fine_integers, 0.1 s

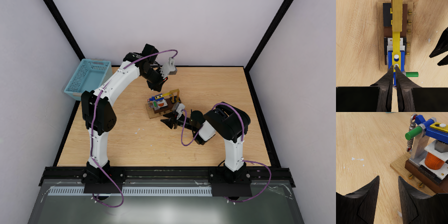R 288 19 84, 39 92 -3, 92 -39 -3, 30. L 406 38 185, 17 -54 -83, -95 -31 1, 2. Camera -119 -3 849, 50 0 -86, 0 -100 0
28795,1914,8444,-15370,-9801,-14551,2994,40557,3845,18473,21929,-15781,6668,215

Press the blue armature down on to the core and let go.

28896,1956,8940,-15140,-9768,-14749,3020,40537,2433,16362,22651,-16128,6135,0
